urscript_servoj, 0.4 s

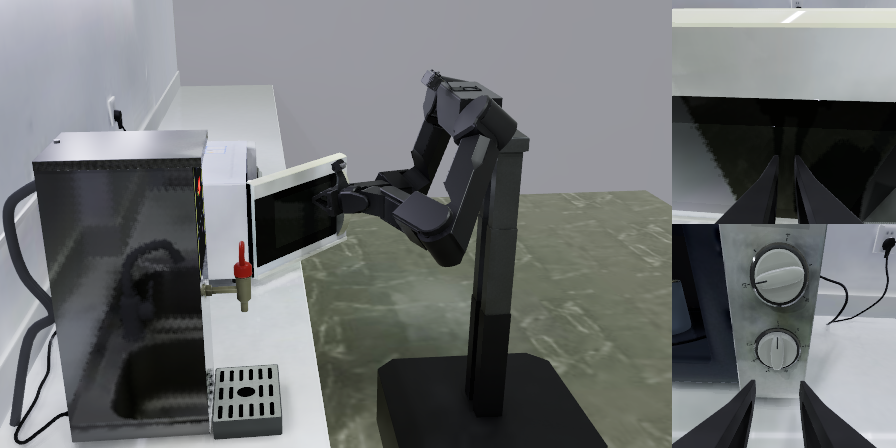R joints -12 23 34 -99 -22 -34 7, 622 -191 100, 100 2 -1, 2 -100 0, 34. L joints 41 -50 -72 124 53 28 -11, 525 84 183, 74 -65 -19, -66 -75 0, 12. Torso joints 80. Base. Camera 647 1983 808, -8 -94 -34, -100 9 0
servoj([-0.2115, 0.4004, 0.5874, -1.7266, -0.3853, -0.5853, 0.1301]) # right
rq_move(168) # right
servoj([0.7170, -0.8663, -1.2533, 2.1690, 0.9331, 0.4944, -0.1847]) # left
rq_move(224) # left
set_torso([0.080])
set_base([0.000, 0.000, 0.0000])

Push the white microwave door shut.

rq_move(169) # right
servoj([0.7475, -0.6147, -1.2853, 2.0993, 0.8095, 0.7625, -0.3331]) # left
set_base([0.000, 0.000, -0.0004])
